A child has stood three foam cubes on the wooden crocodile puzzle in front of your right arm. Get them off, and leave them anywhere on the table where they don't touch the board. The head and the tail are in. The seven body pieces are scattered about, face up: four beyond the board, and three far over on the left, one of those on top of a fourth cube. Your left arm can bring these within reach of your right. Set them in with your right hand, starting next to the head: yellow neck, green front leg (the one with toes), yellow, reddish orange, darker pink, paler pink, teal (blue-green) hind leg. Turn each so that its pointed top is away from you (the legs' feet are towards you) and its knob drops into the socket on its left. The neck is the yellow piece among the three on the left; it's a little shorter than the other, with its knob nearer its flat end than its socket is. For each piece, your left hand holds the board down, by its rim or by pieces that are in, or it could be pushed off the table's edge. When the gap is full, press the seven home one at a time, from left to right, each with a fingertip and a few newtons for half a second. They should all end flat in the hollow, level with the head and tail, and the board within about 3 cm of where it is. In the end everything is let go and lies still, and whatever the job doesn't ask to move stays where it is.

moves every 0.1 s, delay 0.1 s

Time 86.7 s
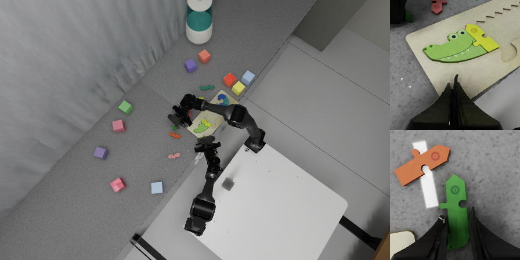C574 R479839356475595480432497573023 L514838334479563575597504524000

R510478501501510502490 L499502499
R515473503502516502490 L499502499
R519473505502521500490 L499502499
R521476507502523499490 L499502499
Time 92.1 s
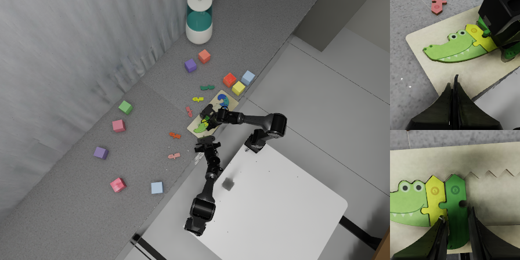C574 R526837357481596521568497573023 L514838334479563575597504524000

R500501500 L499502499
R500502499 L499502499
R500502499 L499502499
R500502499 L499502499
R501502499 L499502499
R501502499 L499502499
R500503499 L499502499
R500504499 L499502499
R500504499 L499502499
R498503499 L499502499
R498502499 L499502499
R498502499 L499502499
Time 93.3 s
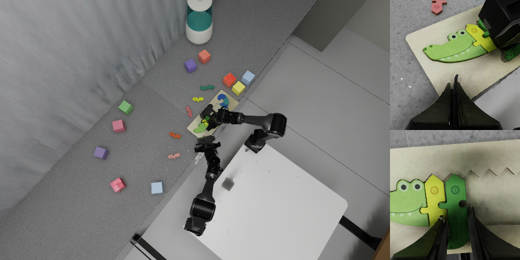C574 R526838357482596521569497573023 L514838334479563575597504524000

R498502499 L499502499
R498502499 L499502499
R499502499 L499502499
hold
L499502499
L499502499
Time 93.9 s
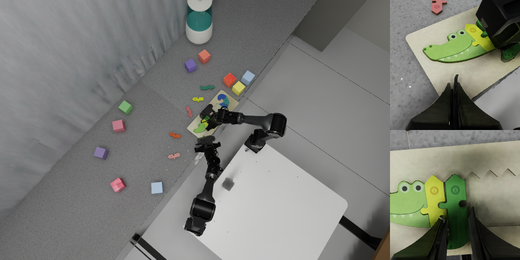C574 R526838357481596521569498573023 L514838334479563575597504524000

L499502499
R500500501 L499502499
R500499501 L499502499
R500499500 L499502499
L499502499
L499502499
L499502499
L499502499
L499502499
L499502499
L499502499
L499502499
L499502499
R500499500500499500490 L499502499
R500499501500498500490 L499502499
R500499500 L499502499
L499502499
L499502499
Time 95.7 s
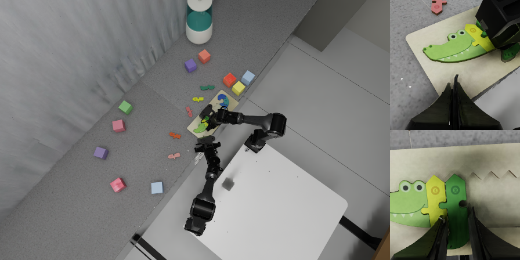C574 R526838357481596521567497574023 L514838334479563575597504524000

L499502499
L499502499
L499502499
L499502499
L499502499
L499502499
L499502499
L499502499
L499502499
R500500500500501500490 L499502499
R501500500 L499502499
L499502499
L499502499
L499502499
L499502499
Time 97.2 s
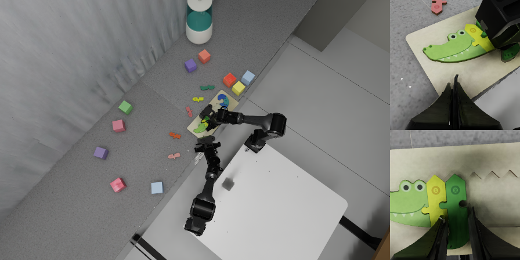C574 R526838357481596521567498574023 L514838334479563575597504524000

L499502499
L499502499
L499502499
L499502499
R500500500501500500514 L499502499
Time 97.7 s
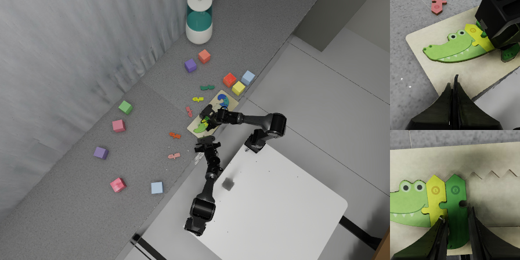C574 R526838357481596521568498574023 L514838334479563575597504524000

R500500500500500500506 L499502499
L499502499
L499502499
L499502499
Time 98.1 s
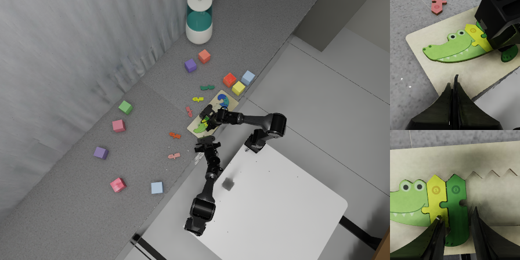C574 R526838357481596521568498573029 L514838334479563575597504524000

L499502499
L499502499
L499502499
L499502499
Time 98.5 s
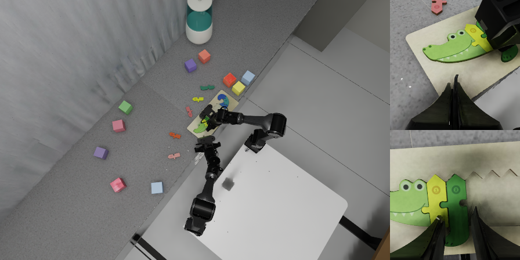C574 R526838357481596520568498574029 L514838334479563575597504524000

L499502499
L499502499
L499502499
L499502499
L499502499
L499502499
R500493502 L499502499
R499486503500499500500 L499502499
R496483513500493499500 L499502499
R491481521501487499500 L499502499
